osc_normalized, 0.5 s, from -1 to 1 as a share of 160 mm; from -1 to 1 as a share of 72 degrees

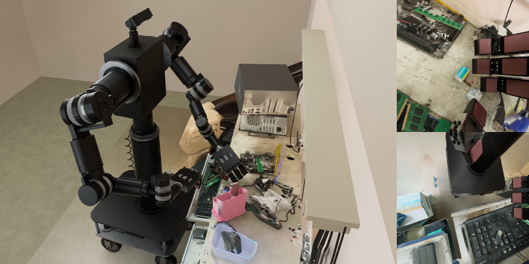R 296 -240 22, -77 51 -38, 63 52 -58, 100, tips -32 88 165, 24 193 213, 20 219 189, 21 238 158. L 555 -66 21, -5 -65 -75, -100 2 6, 21, tips -20 -100 155, -26 -127 145, -41 -137 114, -40 -156 89. Camera 864 -1477 1323, -28 78 -56, 94 34 0

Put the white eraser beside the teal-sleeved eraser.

[0.000, 0.000, 0.000, 0.000, 0.000, 0.000, -0.70, 0.000, 0.000, 0.000, 0.000, 0.000, 0.000, 0.000, 0.000, 0.000, 0.000, 0.000, 0.000, -0.016, -0.002, 0.008, -0.005, -0.002, 0.000, 0.43, 0.000, 0.000, 0.000, -0.026, -0.047, 0.043, 0.016, -0.107, 0.082, 0.013, -0.103, 0.074]
